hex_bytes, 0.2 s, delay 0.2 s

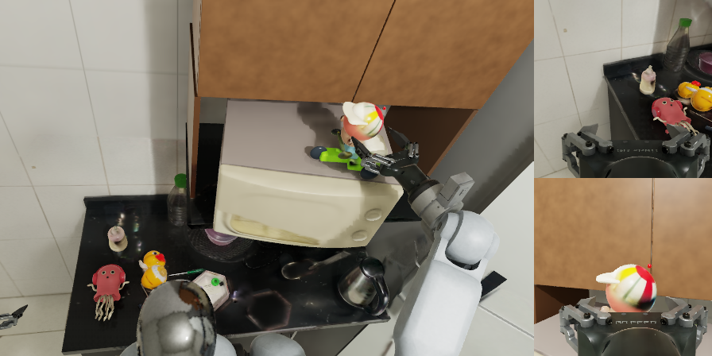R 325 524 639, -45 -1 89, 89 0 45, 102. L -538 1166 462, 20 57 80, 97 -3 -23, 102. Camera 1425, 13 74 66, 98 -17 0

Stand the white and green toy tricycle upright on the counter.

7F98018808147F77F060A800800800800800800000
